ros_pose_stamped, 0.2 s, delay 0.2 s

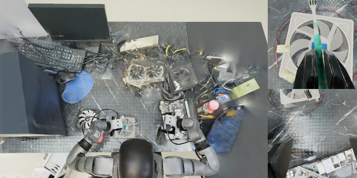R 203 -143 116, 13 71 -70, 98 -18 -1, 79. L 184 87 57, 6 -67 -74, -99 -14 4, 11. Camera 76 27 1081, 32 -1 -95, 1 -100 1
right_pose: {position: {x: 0.2030, y: -0.1431, z: 0.1164}, orientation: {x: -0.710, y: -0.587, z: -0.297, w: 0.252}}
right_gripper: {position: 0.0792}
left_pose: {position: {x: 0.1844, y: 0.0872, z: 0.0566}, orientation: {x: 0.708, y: -0.607, z: 0.259, w: 0.250}}
left_gripper: {position: 0.0110}

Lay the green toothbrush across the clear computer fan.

right_pose: {position: {x: 0.2028, y: -0.1430, z: 0.1163}, orientation: {x: -0.710, y: -0.587, z: -0.297, w: 0.251}}
right_gripper: {position: 0.0798}
left_pose: {position: {x: 0.1767, y: 0.0897, z: 0.0417}, orientation: {x: 0.707, y: -0.609, z: 0.269, w: 0.239}}
left_gripper: {position: 0.0000}
